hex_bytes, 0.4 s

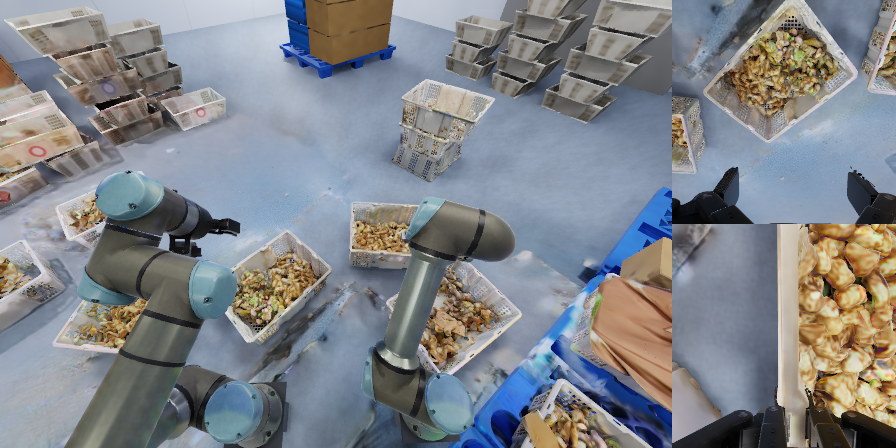R 375 1079 667, 0 100 0, 8 0 100, 15. L -318 535 407, -3 89 45, -100 -2 -3, 88. Camera 1238, -1 78 63, 100 1 0

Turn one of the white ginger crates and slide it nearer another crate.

7AD8347FE8018037B6FFD800800800800800800000
